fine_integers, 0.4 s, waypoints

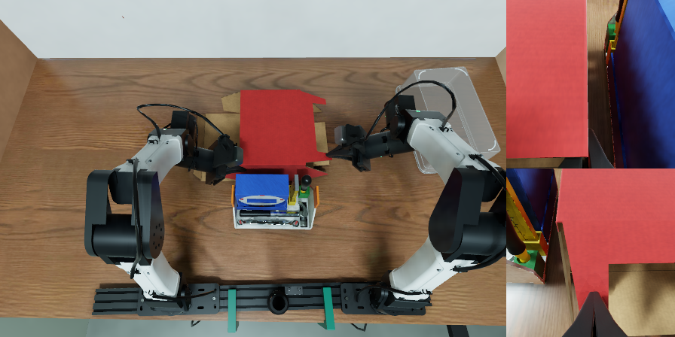R 348 -138 118, 6 81 -58, 100 -4 6, 0. L 320 95 95, -1 -85 -53, -100 0 2, 2. Camera 32 53 820, 37 2 -93, 0 -100 -2
34839,-13814,11825,-16746,-16607,-9211,0,32036,9505,9494,16140,-15977,8732,248

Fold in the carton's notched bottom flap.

34629,-9479,7485,-16826,-16205,-8676,0,31960,9728,8893,16387,-16107,8457,0
